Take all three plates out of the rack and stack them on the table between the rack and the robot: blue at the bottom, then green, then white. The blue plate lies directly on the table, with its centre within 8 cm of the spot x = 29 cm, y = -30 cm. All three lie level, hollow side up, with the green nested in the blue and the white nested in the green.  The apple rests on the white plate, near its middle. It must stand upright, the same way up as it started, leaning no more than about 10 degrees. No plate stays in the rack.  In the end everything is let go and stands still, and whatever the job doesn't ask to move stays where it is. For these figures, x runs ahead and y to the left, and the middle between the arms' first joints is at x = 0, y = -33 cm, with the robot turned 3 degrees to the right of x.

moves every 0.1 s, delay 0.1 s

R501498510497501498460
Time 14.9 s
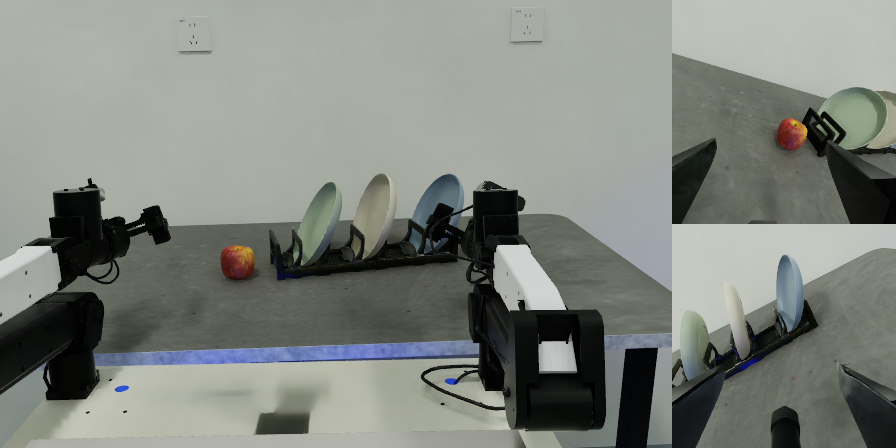C515 R552579519493518598588547498089 L415574520520512597594468485088

R502497520493503495460
R505489530492505492460
R507485536492506490478
R506488528494505492491
R506489528494505492500
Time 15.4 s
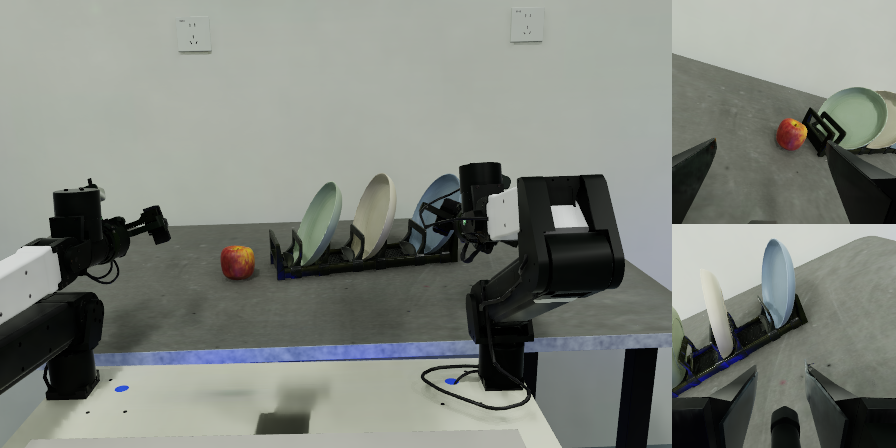C515 R552578529498533595591539488036 L415574520520512597594468485088

R506491533490505491500
R506493527492505492500
R506495526491505492500
R506495531489505491500
R505496525491504492500
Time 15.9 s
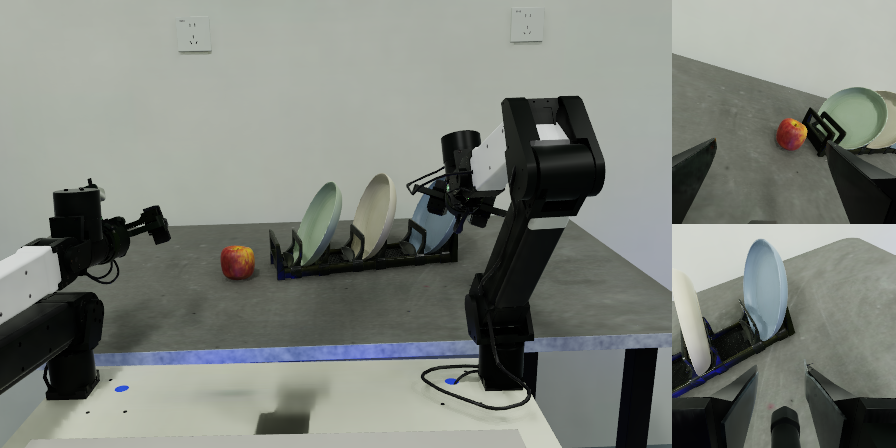C515 R553574544510546588594525477035 L415574520520512597594468485088

R506497525490505492500
R507496530487506491500
R506497525490504492500
R506499524489504492500
R506498530487505491500
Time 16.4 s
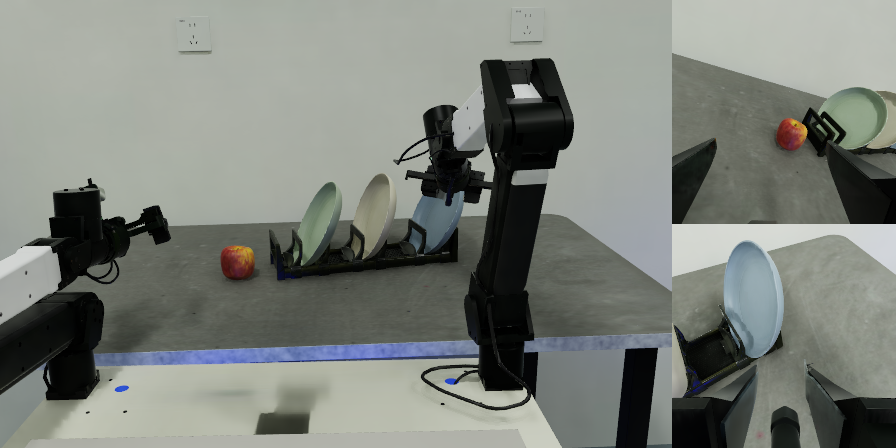C515 R555571558521558579594509468035 L415574520520512597594468485088

R505498524489505492500
R506500522489505491500
R507499526488505491500
R507500524489504492500
R507505518490503494500
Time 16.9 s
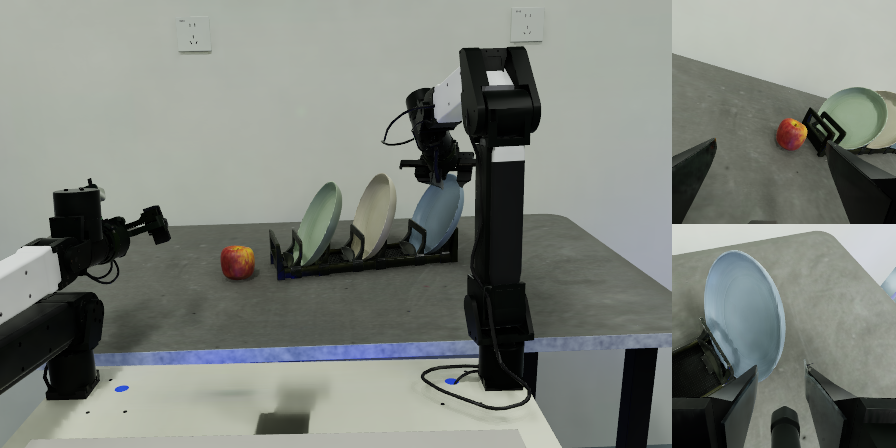C515 R556569572533566567592492462035 L415574520520512597594468485088

R508507515493503495500
R508508513494503495500
R508506510495502496500
R507505509496502497500
R506505508497502497500
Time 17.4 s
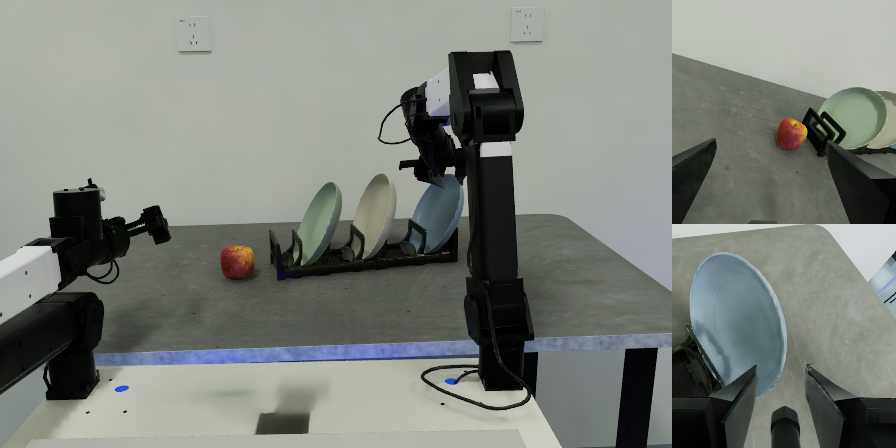C515 R558570579539570560590484460035 L415574520520512597594468485088

R506506507497502497500
R506506507497502497500
R506505507497502497500
R505505505497501498500
R504504502498501498500
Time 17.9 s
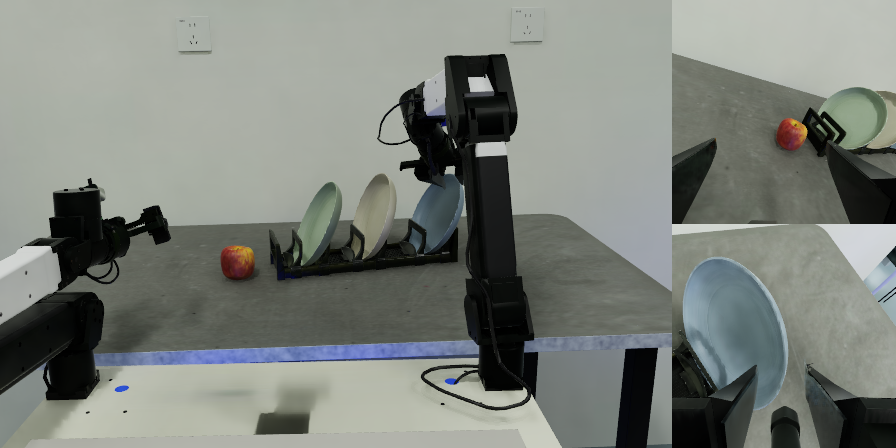C515 R559571583541570558589481459035 L415574520520512597594468485088

R504504501
R503504501
R503504501
R503504501
R503503500
R502501500
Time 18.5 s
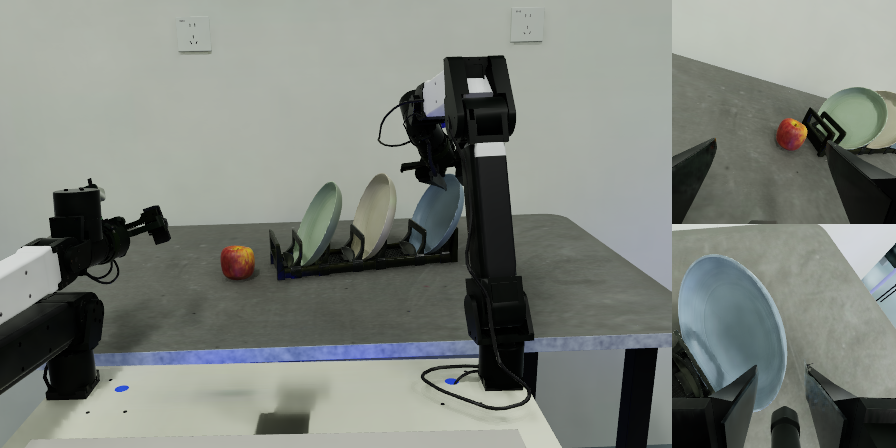C515 R560572583543570557589479459035 L415574520520512597594468485088

hold
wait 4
R503506504499501501500
R506511507
R506513507
R504510507501500502500
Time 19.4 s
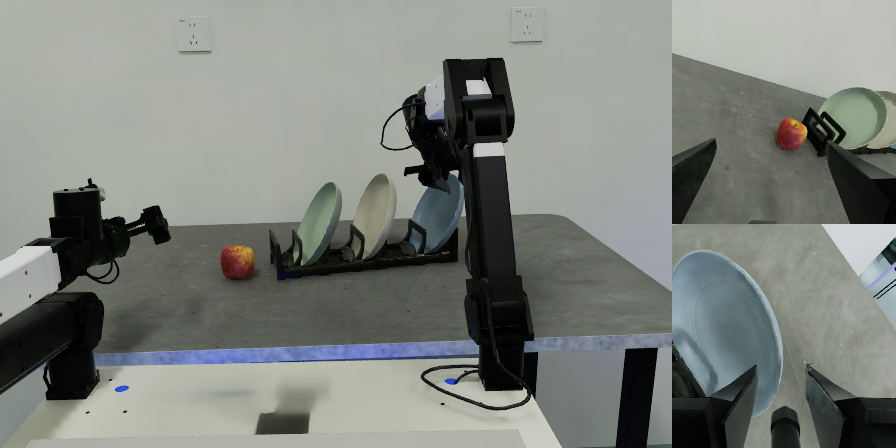C515 R562574585544571555588478458035 L415574520520512597594468485088

R502508506
R501508505
R500507505500500502500
R501507505
R502507505
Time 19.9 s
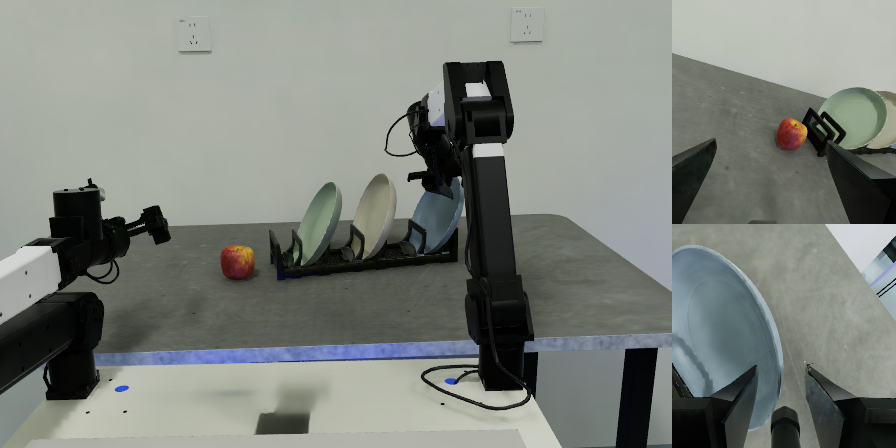C515 R564578587544571555588479457035 L415574520520512597594468485088

R500504504
R498502503
R497501502
R498501502
R498501502
R498501502
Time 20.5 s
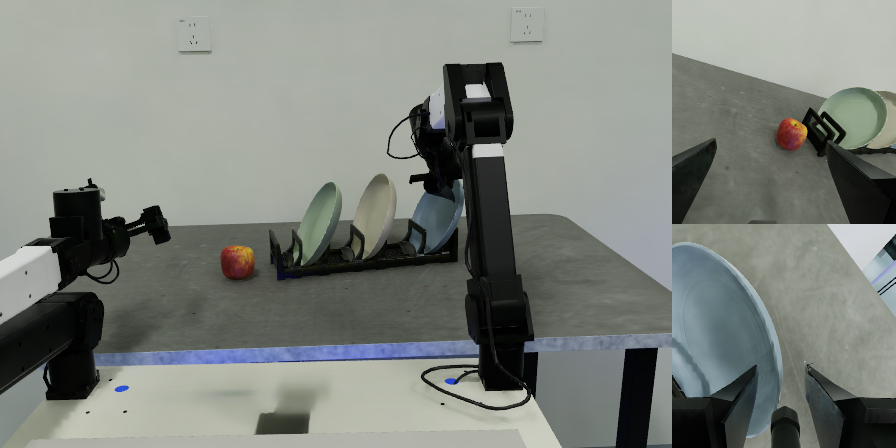C515 R565579588544572554588479457035 L415574520520512597594468485088

R498501501
hold
hold
R500500500500501500465
R500500500500501500465
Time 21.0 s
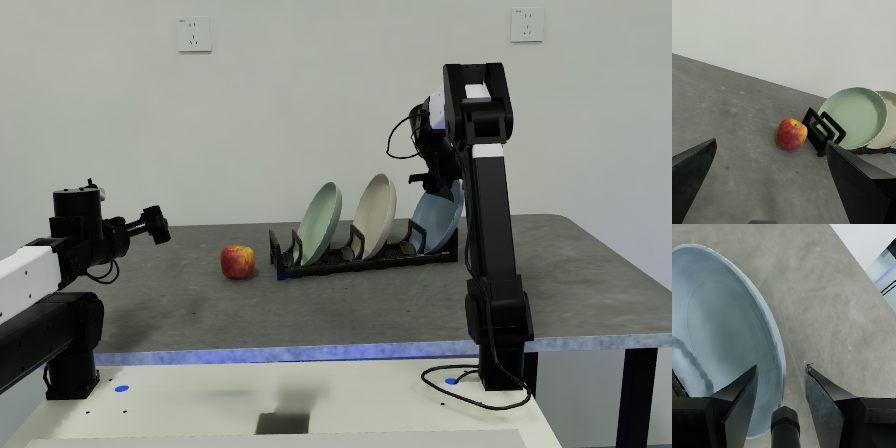C515 R564579588543572555588480457028 L415574520520512597594468485088

R500500500500500500480
R499499500500500500494
R499499500500500500494
R499500500500500500494
R499500499
R499500500
R500500500
hold
R499487499501500493494
R498474499503500487494
R497460499505500482494
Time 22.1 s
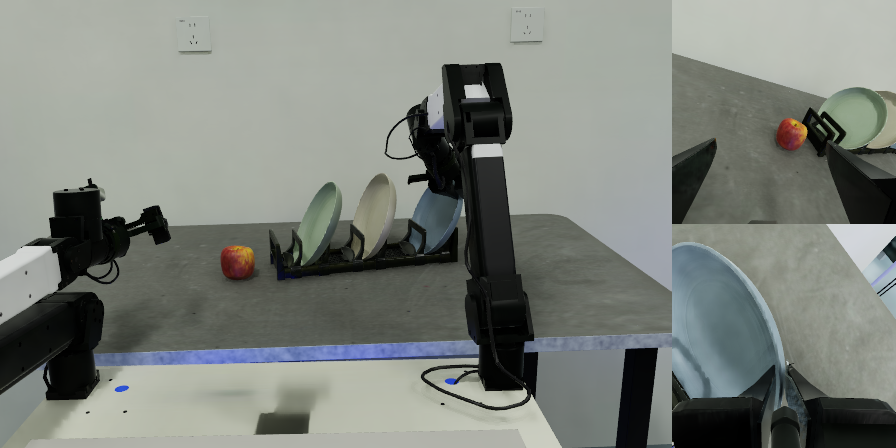C515 R563578588546570555587476458007 L415574520520512597594468485088

R498451499506501480494
R508445491504502489494
R519443481501502498494
R520457470500502503494
R512475465499501505494
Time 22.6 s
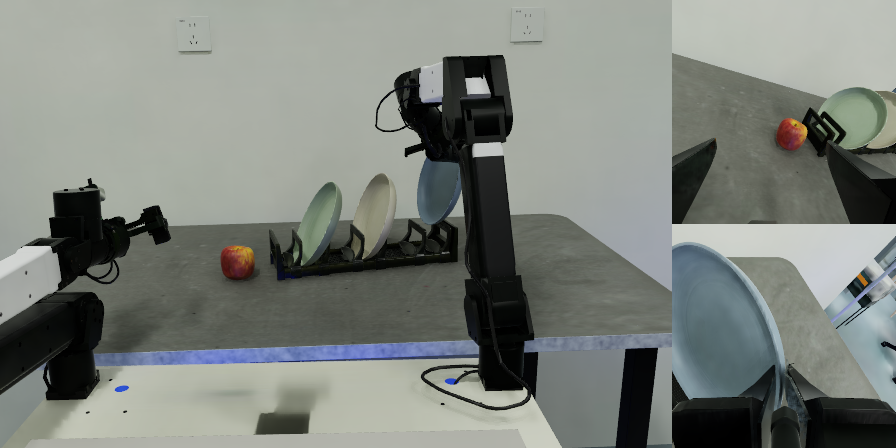C515 R565556584556559558583465456007 L415574520520512597594468485088

R505487464497500506494
R503495463498500506494
R502498461499501506494
R500501462500501506494
R500500475501501504494
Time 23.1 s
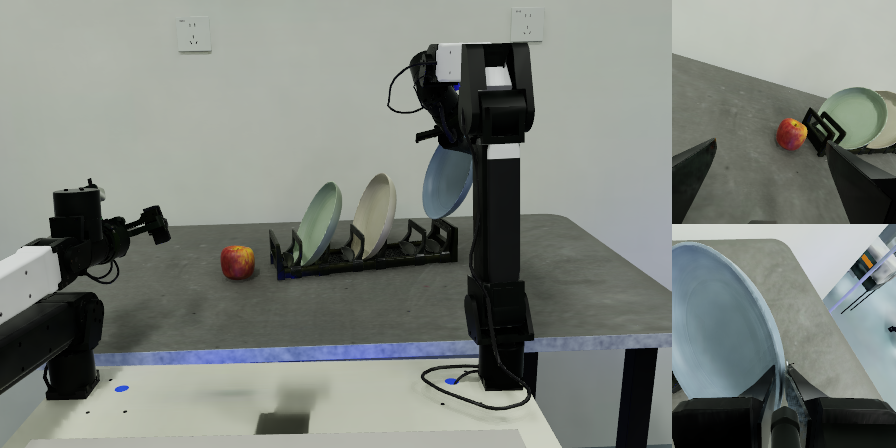C515 R566552566550566556586471458007 L415574520520512597594468485088

R499500475501500505494
R497502469500500506494
R496501463500500507494
R497500475500501505494
R494503476500501506494
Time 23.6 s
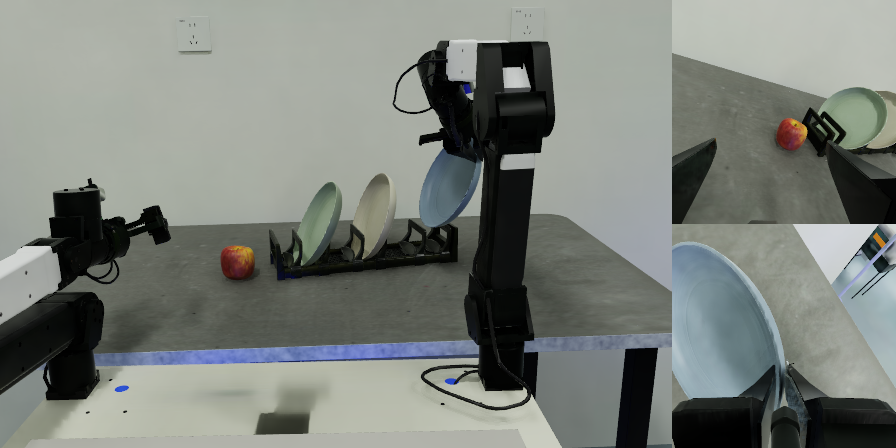C515 R565553551544571555588478459007 L415574520520512597594468485088

R491506471499501508494
R488506464499500509494
R492504476500501506494
R489507479499501507494
R484510476499501509494
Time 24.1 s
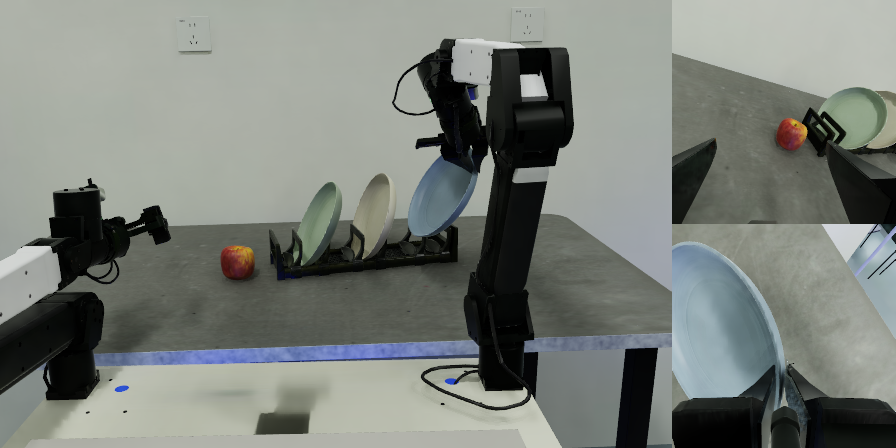C515 R560556538535577553590486460007 L415574520520512597594468485088

R479511470498500512494
R487506480499501508494
R484509484499501509494
R477513483499501511494
R471515480498501513494
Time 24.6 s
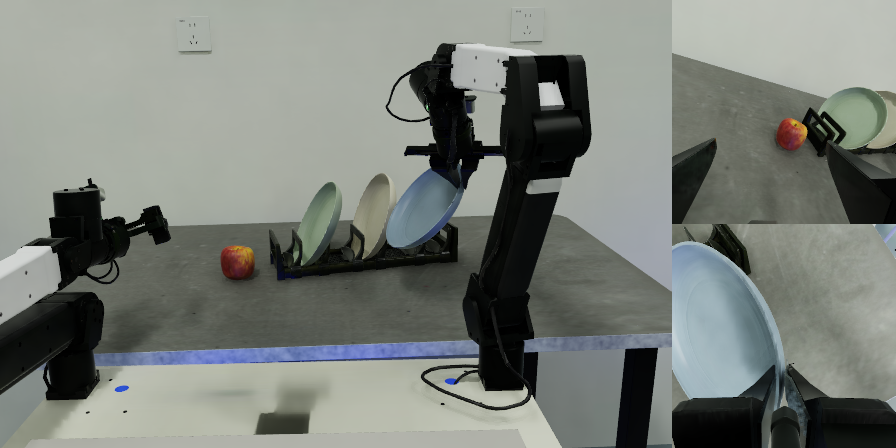C515 R552561528523584550592498461007 L415574520520512597594468485088

R482509487499501509494
R481509491499501509494
R474512492499501511494
R467516491498501513494
R478509495499502509494
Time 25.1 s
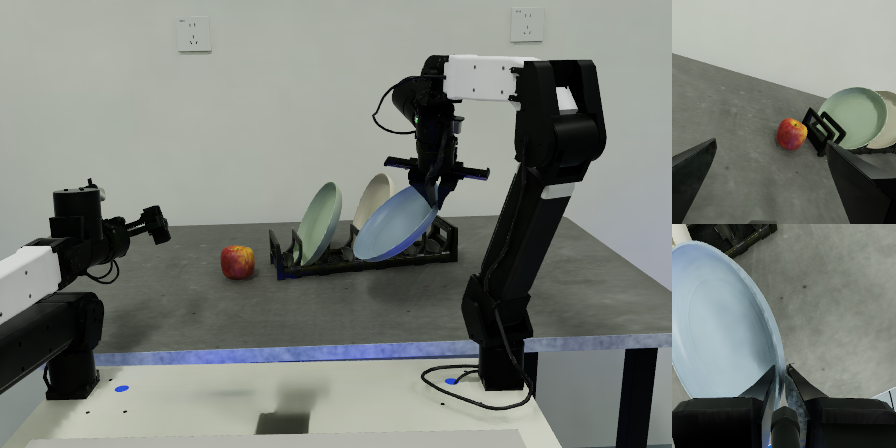C515 R539568521509589545592511461007 L415574520520512597594468485088

R478509498500502509494
R473512499500501511494
R466516499499500513494
R477509501500501510494
R476509502500501510494
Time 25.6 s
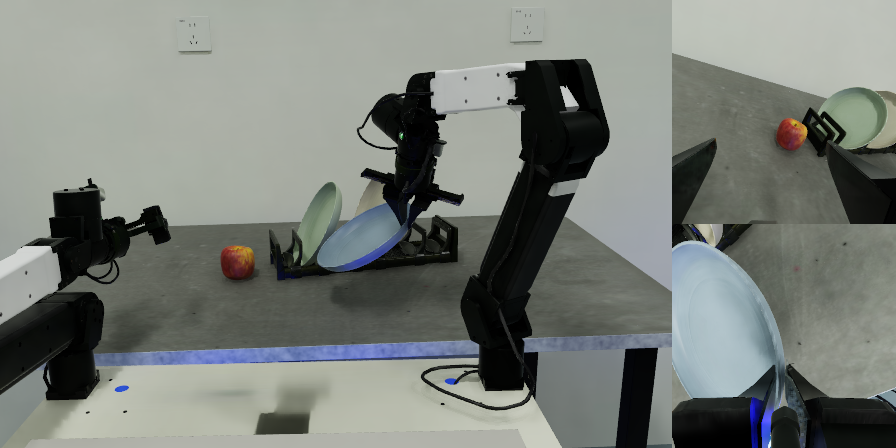C515 R527575519494591541589523460007 L415574520520512597594468485088

R471512502499501511494
R465515501498500513494
R476508502500501509494
R476508502500501510494
R471512502499501511494
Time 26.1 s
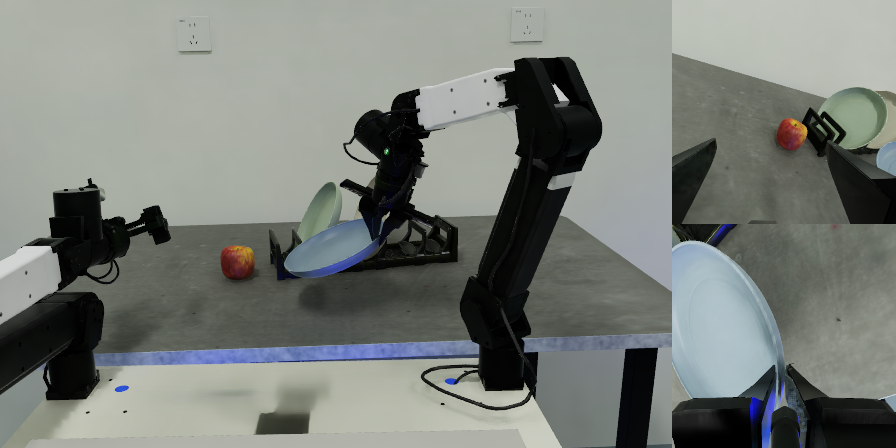C515 R514581518481591537584534459007 L415574520520512597594468485088

R465515501498500513494
R475508502500500510494
R475507503501501510494
R470511502500501511494
R467514502499500512494
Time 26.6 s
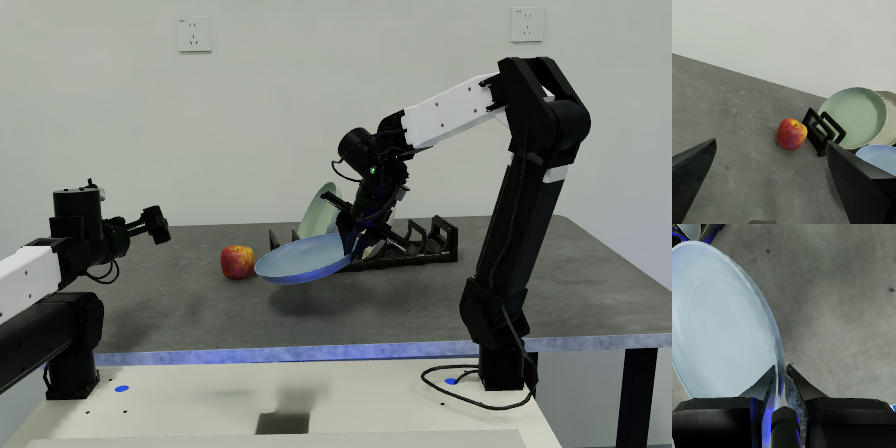C515 R502588518468589533579545457007 L415574520520512597594468485088

R476508503500500510494
R482508503501500508494
R486510503501500506495
R488511502500500505494
R489508503501500505494
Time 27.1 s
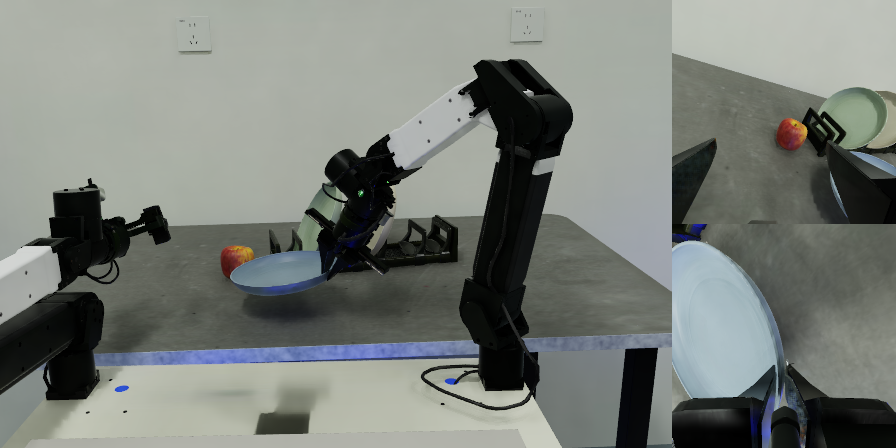C515 R492596517458585530573552456007 L415574520520512597594468485088

R491505503501500504494
R492504503501500503494
R493503503502500503494
R494503502501500503494
R494503502501500503495
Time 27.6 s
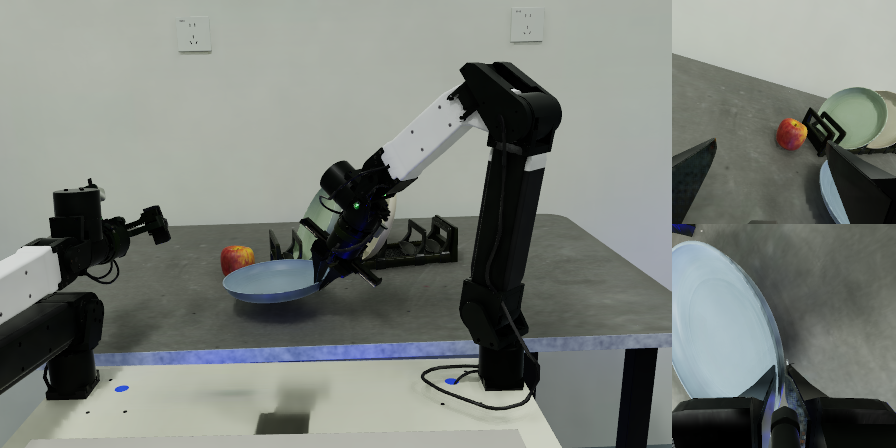C515 R489600517455584529571554456007 L415574520520512597594468485088

R494503502501500503494
R496501502
R498498503
R499497503
R499498502
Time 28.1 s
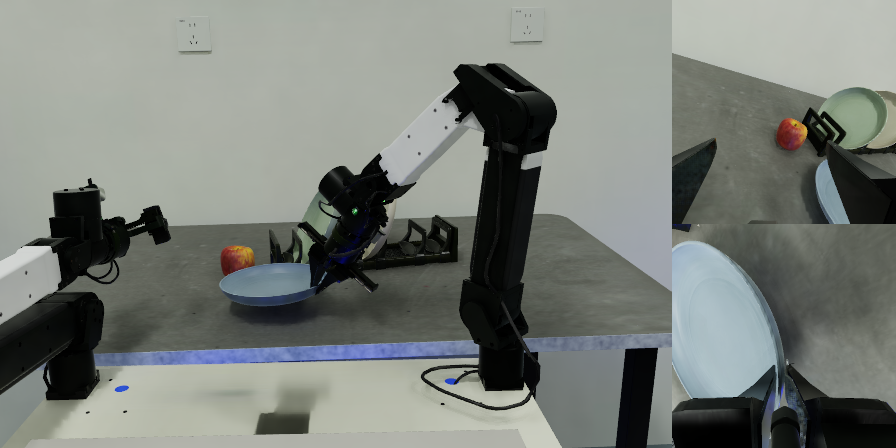C515 R488601517453583529570555455007 L415574520520512597594468485088

R499498502
R499498502
R500498502
R500499501
R500499501
hold
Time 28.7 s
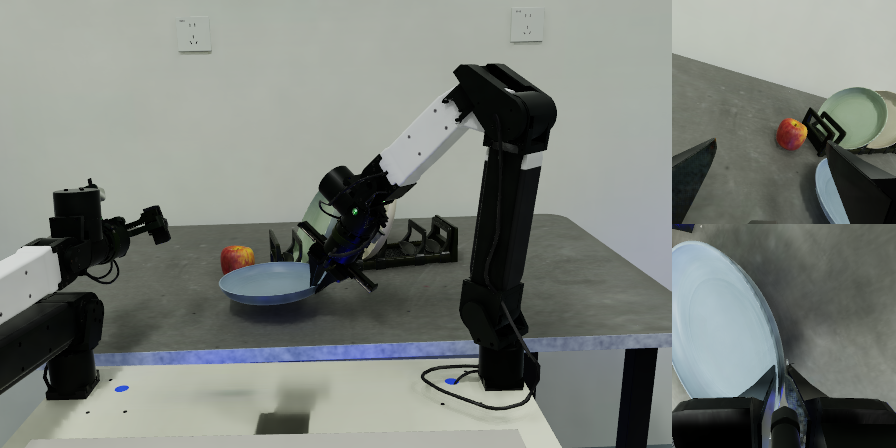C515 R487601517452583530569556455007 L415574520520512597594468485088

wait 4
R501503501
R500505501
R500508500501500501495
R500507499
R499506500
R499507501
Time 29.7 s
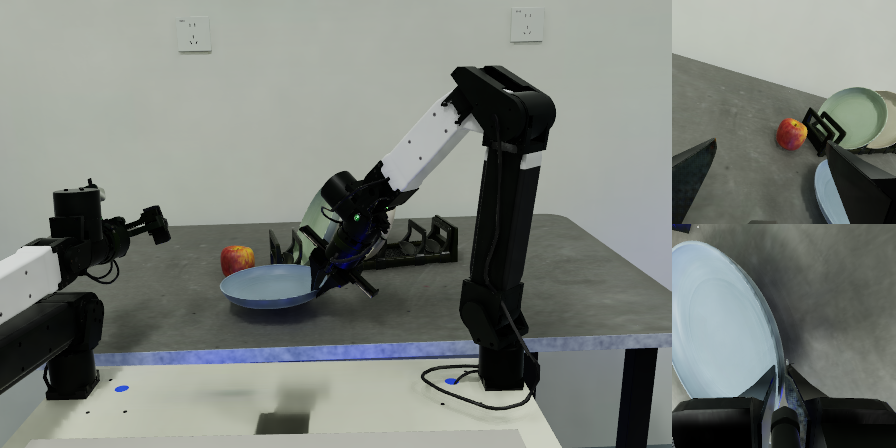C515 R488603518451582531569558456006 L415574520520512597594468485088

R500509500
R500507499
R499506500
R499507500501500501495
R500509499
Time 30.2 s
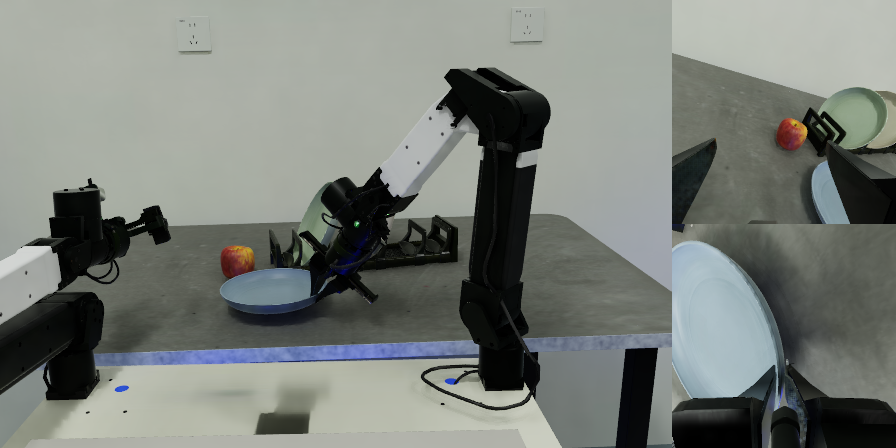C515 R488606518451581531569558456006 L415574520520512597594468485088

R500506500
R499506500
R499508500
R500509500
R500506500
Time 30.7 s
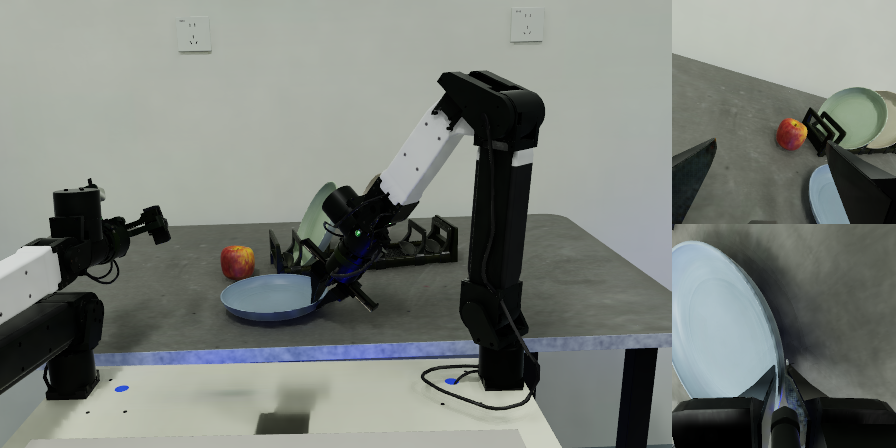C515 R488609518451581532568559457006 L415574520520512597594468485088

R500503500
R500502500
R500502500
R500502499
hold
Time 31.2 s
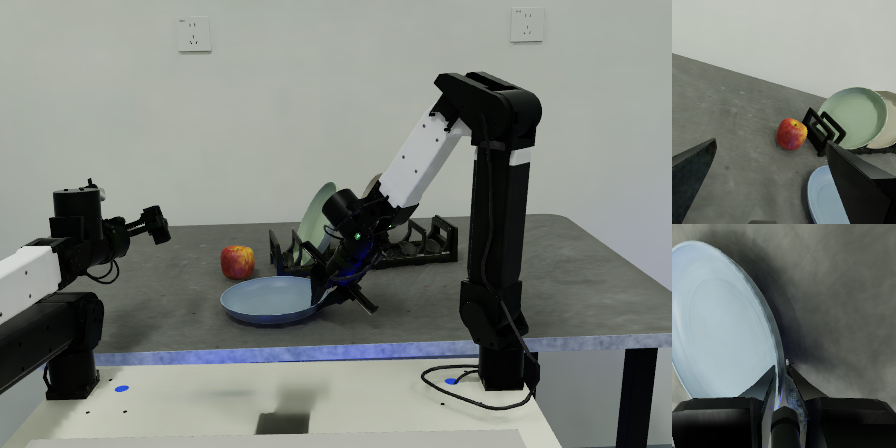C515 R487610518450581532568559457006 L415574520520512597594468485088

hold
hold
R500499500501500500520 L507500504499501501460
R500498500501500501520 L514500508497503502460
R504494498500500500515 L521496513497504503460
R508492495 L525492516498504504478
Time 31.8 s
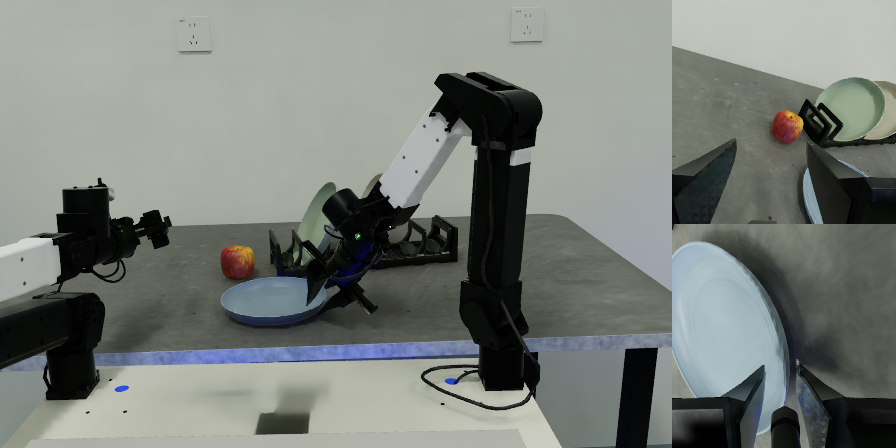C515 R487609518450580533568560457024 L420576522523518596593469483050

R513483491 L525492516499504504491
R517475488 L521492515499503503500
R517476488 L517493512499502502500
R519485492503495496500 L521494513498503503500
R523492495508490493500 L525495515497504504500
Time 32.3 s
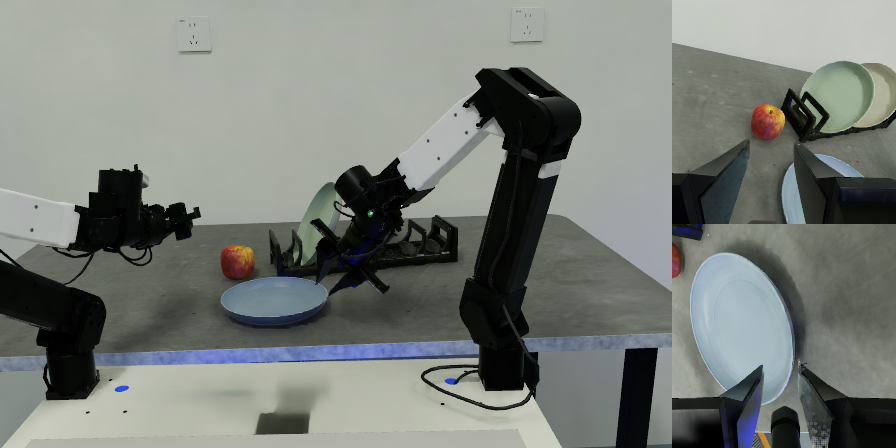C515 R493599515449579534568561459026 L431575529529525592594473478035

R525493496511487491500 L528496517497505504500
R524493496512486491500 L528495517497505504500
R524493496513485491500 L529496517496505504500
R524492497513485491500 L529496517496505504500
R524492497512485491500 L529499517495506505500
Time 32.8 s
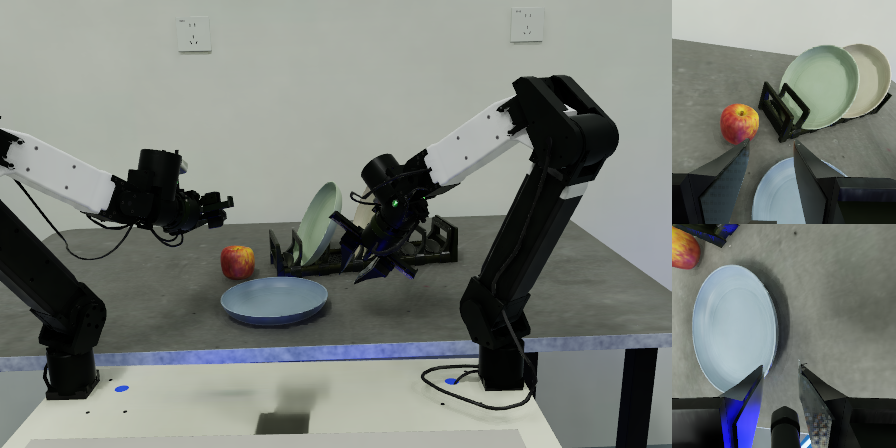C515 R503594515451577541579559485026 L445573537536534587593477471035

R523492496512485491500 L529500517495506505500
R523493495512485491500 L530500515495506505500
R522492496512484491500 L530501515494507505500
R522492496512484492500 L530501515494507505500
R522491495512484492500 L530502515494507505500
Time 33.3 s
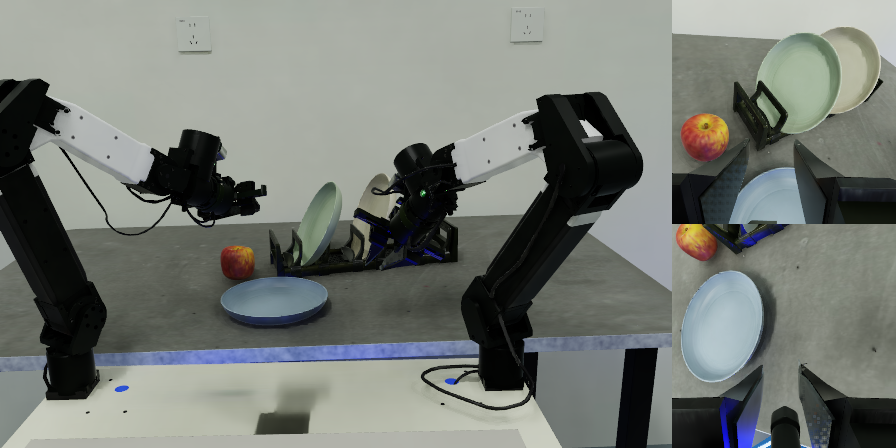C515 R515589514451574547586548514026 L459572546541544580591481464035

R521491495513484492500 L531502514494507505500
R520491495513484492500 L530503515494506505500
R520491495513484492500 L530503514494506505500
R520491495512484492500 L530504514494507506500
R519489496513483493500 L530504514493507506500
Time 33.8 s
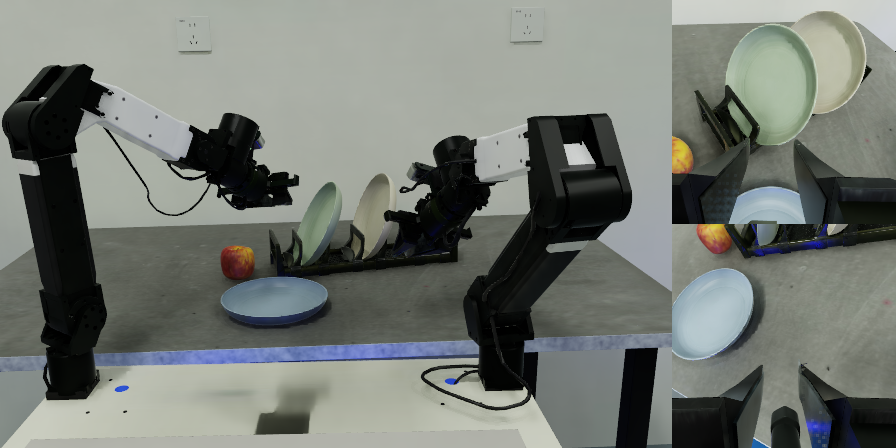C515 R526584514450569552586532541026 L474571554545553572589483457035

R518488496513483493500 L530505514493507506500
R509492495508488496500 L518506508495505504500
R507493495507489497500 L516508507496504503500
R509492496508489497500 L517506509497503503500
R509491496508489497500 L518506510497504503500
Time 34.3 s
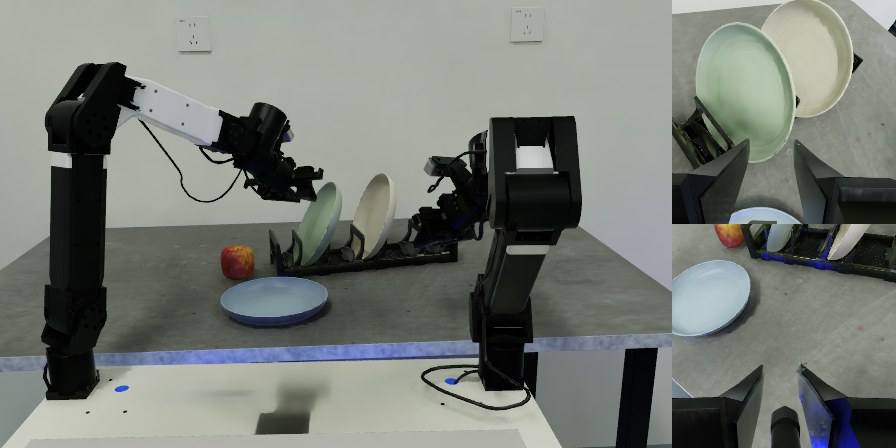C515 R535581514447566553579515559026 L485572560547561564586485451035

R503494496505492498500 L511506505497503503500
R501495496504493499500 L509508504498502502500
R503495496504494500500 L509508505498502502500
R503494496504494500500 L509508506
R501494496503494500500 L508508505
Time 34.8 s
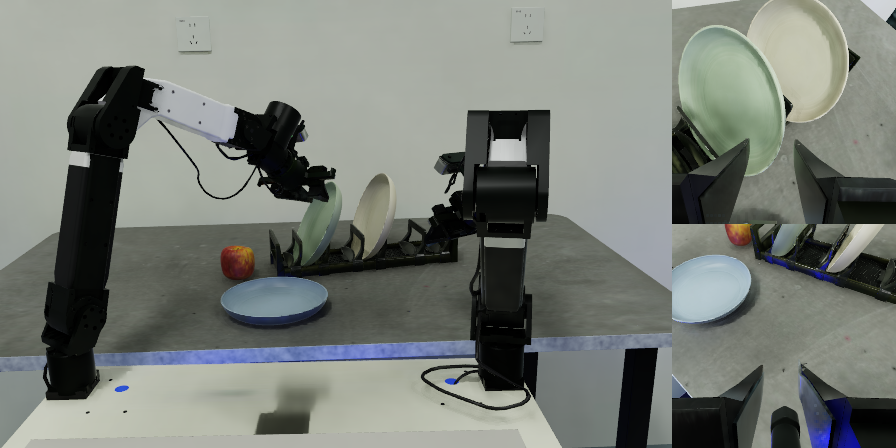C515 R538579513445564554574506567026 L490573563547563561585486449035

R501495497503495500500 L507508504
R501495497503496501500 L507507504498501501500
R501495497503496501500 L508506504
R499495497502496501500 L506507503498502501500
R497496497501497502500 L504507501
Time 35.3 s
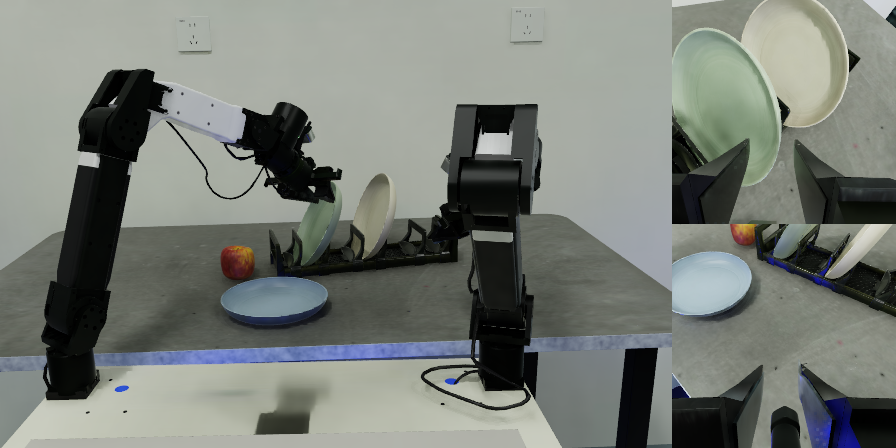C515 R541578513444563554570500572026 L493574566548564560584485448035

R496497497500498502500 L502505501
R496497497 L501505501
R496497497 L500505501
R496497497 L500505501
R497498498 L501506501
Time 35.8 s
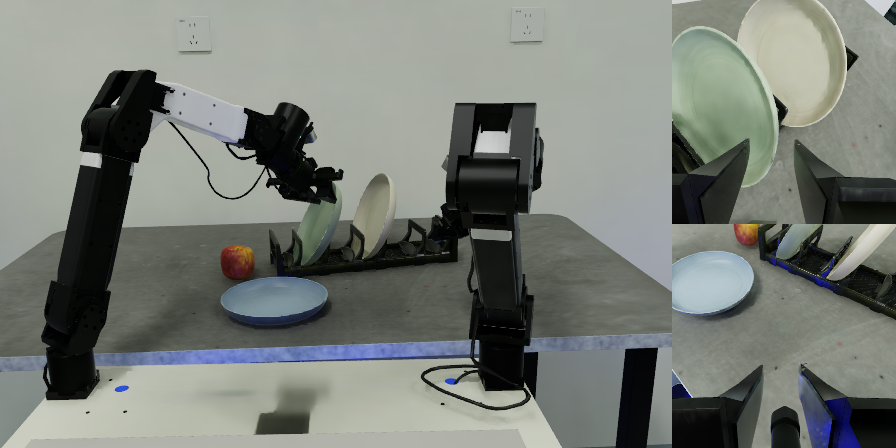C515 R541578513443563554569499573026 L493575566548565559584485448035

R498499499 L501504501
hold
hold
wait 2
L504504504
L507507507
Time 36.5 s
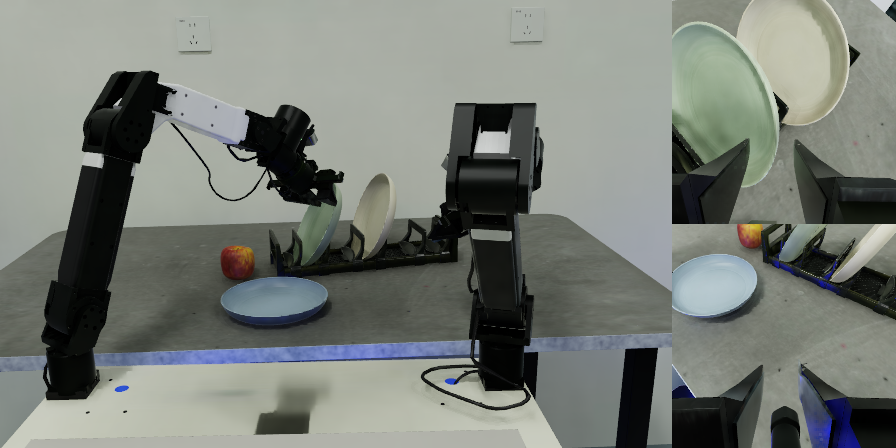C515 R541577512442562553568500573026 L494576566548566558584485447035

L507509507
L507506506
L506503506
L506502505
L506503504
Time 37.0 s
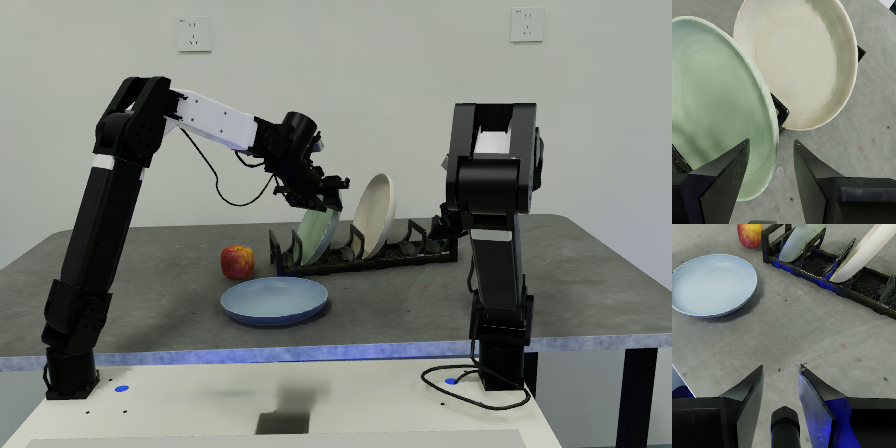C515 R540577512442562553568500573026 L496580569548566558584486447035

L506504504
L506503504
L504501502
L502499501
L502499500
